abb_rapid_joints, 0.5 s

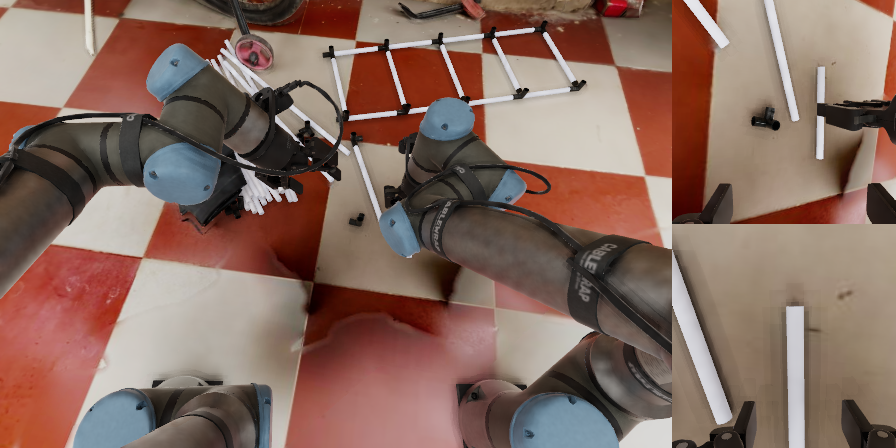R joints -56 -100 -126 -45 92 34, 437 -164 42, -1 0 -100, 0 -100 0, 60. L joints -87 -85 -121 -67 56 4, 415 39 201, 0 -57 -82, 0 -82 57, 87. Camera 76 6 760, 41 0 -91, 1 -100 0
T_ROB_R: MoveAbsJ [-55.8,-100.0,-126.2,-44.8,91.5,34.1], vmax, fine, tool0;
T_ROB_R: g_MoveTo 60.4;
T_ROB_L: MoveAbsJ [-87.3,-84.9,-121.2,-67.3,56.1,4.0], vmax, fine, tool0;
T_ROB_L: g_MoveTo 87.1;

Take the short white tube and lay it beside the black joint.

T_ROB_R: MoveAbsJ [-55.8,-90.2,-118.1,-62.8,91.5,34.1], vmax, fine, tool0;
T_ROB_R: g_MoveTo 87.6;
T_ROB_L: g_MoveTo 87.3;
